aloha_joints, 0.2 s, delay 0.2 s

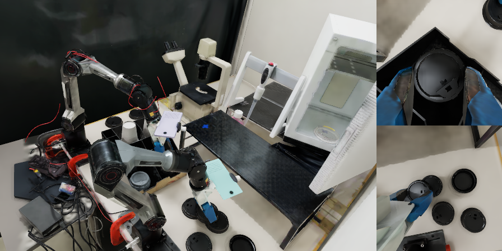R joints -18 57 -27 2 42 135, 209 -343 41, 41 -12 -91, -28 -96 0, 73. L joints -58 97 -75 0 46 132, 225 -80 84, 26 -33 -91, -80 -60 -1, 76. Camera -299 -654 847, 59 54 -60, 74 -67 12
[-1.019, 1.688, -1.312, 0.008, 0.803, 2.298, 0.55, -0.312, 1.001, -0.479, 0.033, 0.729, 2.351, 0.52]

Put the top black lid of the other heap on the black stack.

[-1.019, 1.682, -1.306, 0.008, 0.798, 2.299, 0.69, -0.316, 0.992, -0.479, 0.038, 0.734, 2.345, 0.49]
